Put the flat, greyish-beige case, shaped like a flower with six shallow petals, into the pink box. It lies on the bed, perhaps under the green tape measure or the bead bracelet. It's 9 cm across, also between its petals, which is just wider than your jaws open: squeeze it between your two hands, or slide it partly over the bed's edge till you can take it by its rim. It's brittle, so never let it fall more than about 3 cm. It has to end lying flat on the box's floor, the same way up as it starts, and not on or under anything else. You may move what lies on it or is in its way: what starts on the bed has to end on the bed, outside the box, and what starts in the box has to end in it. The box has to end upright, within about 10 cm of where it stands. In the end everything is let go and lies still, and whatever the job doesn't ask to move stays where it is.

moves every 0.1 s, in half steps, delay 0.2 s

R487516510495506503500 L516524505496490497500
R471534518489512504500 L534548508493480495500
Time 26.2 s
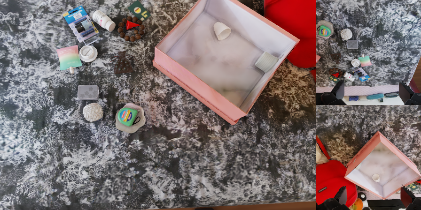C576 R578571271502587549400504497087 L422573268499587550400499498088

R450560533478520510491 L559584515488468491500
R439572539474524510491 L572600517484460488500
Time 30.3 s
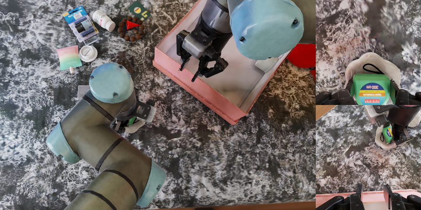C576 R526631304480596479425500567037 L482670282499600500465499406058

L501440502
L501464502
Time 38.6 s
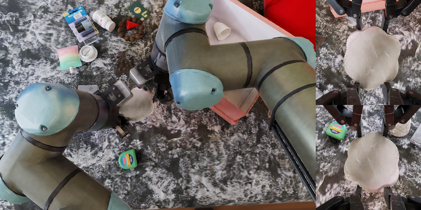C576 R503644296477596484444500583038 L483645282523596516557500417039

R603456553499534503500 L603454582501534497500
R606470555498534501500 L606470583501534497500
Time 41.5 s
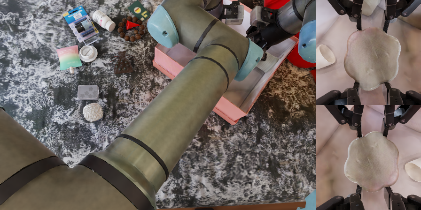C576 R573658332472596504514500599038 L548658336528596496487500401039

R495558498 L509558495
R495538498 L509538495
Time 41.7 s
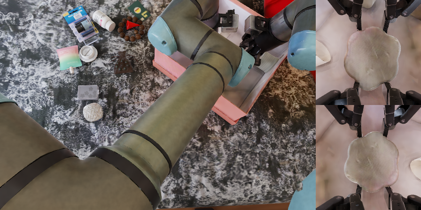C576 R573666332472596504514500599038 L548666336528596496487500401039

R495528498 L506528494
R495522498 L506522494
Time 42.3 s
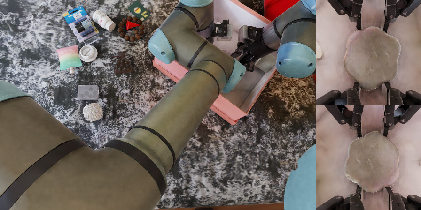C576 R573673332472596504514500599038 L548674335528596496487499401039

R495500498 L507500496
R495500498 L507500496
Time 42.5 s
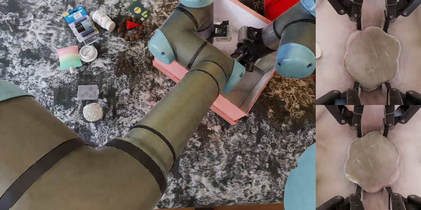C576 R573673332472596504514500599038 L548674335528596496487499401039

R495500498 L507500496
R495500498 L507500496
R495500498 L507500496
R502500499 L501498497
R508498498 L496498497
R514478497 L487476498
R521456497 L482454501
R524422498 L478422501
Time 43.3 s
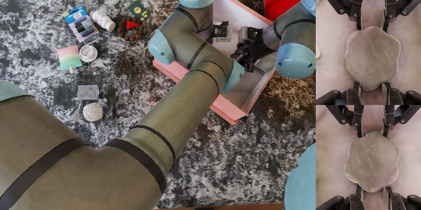C576 R573673331471596504513500599038 L548673335529596496487499401039

R524404498 L480406502
R521378500 L484376504
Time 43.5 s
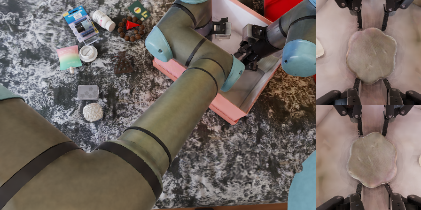C576 R575667331471596504513500599038 L546668335529596495487499401039

R516366500 L489366504
R513358499500500500534 L492358502502500499534
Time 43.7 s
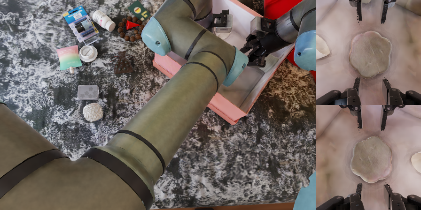C576 R577657331471596504513500599038 L544657335529596495487499401039

R512362498500500500534 L491362500502500499534
R511388499500500500540 L493388499502500499540
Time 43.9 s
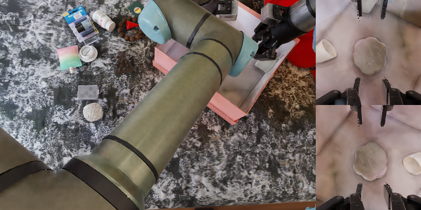C576 R578644331471595504513500599038 L543645336529596495487499401039

R507414501502500499537 L494414501500500500538
R504456500502500499524 L498456501500500500526
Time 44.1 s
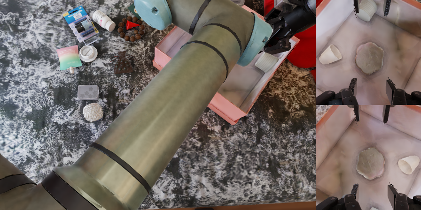C576 R579633331470595503513501599063 L542633336529596496487500401062

R504480500502500499512 L498480501500500500514
R504496500
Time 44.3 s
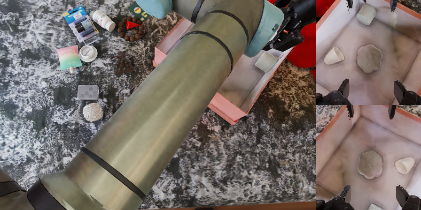C576 R579628331471596504513500599087 L542628336529596496487500401086

R503496501
hold
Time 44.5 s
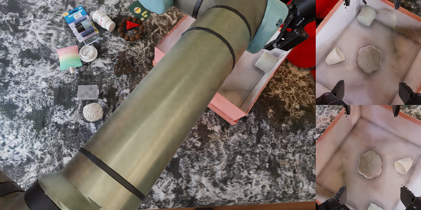C576 R579628331471596504513500599087 L542628336529596496487500401088

hold
hold
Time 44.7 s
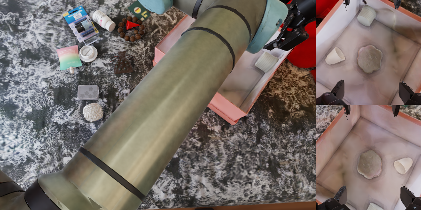C576 R579628331471596504513500599087 L542628336529596496487500401088

hold
hold
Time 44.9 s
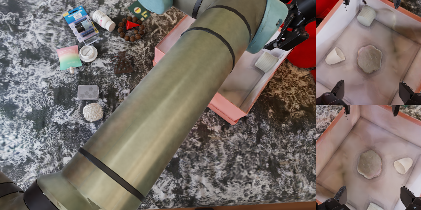C576 R579628331471596504513500599087 L542628336529596496487500401088

hold
hold
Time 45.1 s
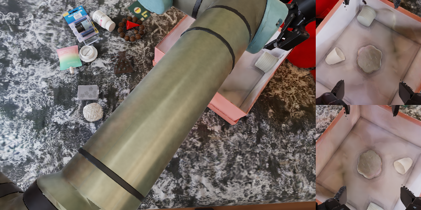C576 R579627331471596504513500599087 L542628336529596496487500401088

hold
hold
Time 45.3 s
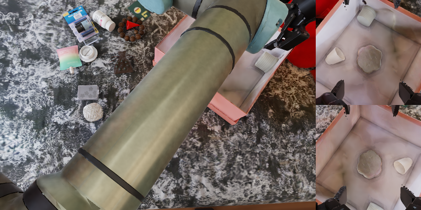C576 R579627331471596504513500599087 L542628336529596496487500401088

hold
hold
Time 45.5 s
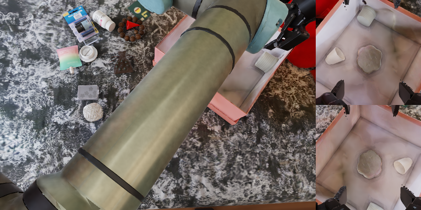C576 R579627331471596504513500599087 L542628336529596496487500401088

hold
hold
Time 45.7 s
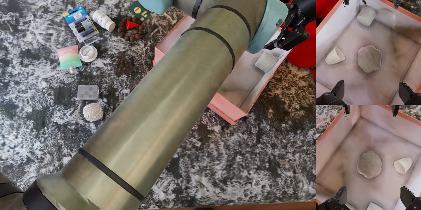C576 R579627331471596504513500599087 L542628336529596496487500401088

done
